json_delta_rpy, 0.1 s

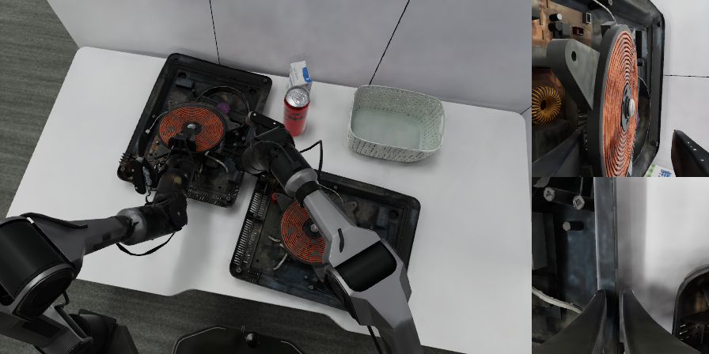R 412 83 53, 19 30 -93, -6 -95 -31, 9. L 410 211 107, 87 14 -48, 49 -3 87, 58. Camera 98 -27 859, 34 7 -94, 20 -98 0

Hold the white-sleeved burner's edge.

{"right": {"grip": 0.03}, "left": {"position": {"x": 0.4, "y": 0.8, "z": -3.6}, "rotation": {"roll": -1.2, "pitch": 0.7, "yaw": 0.0}, "grip": 0.82}}
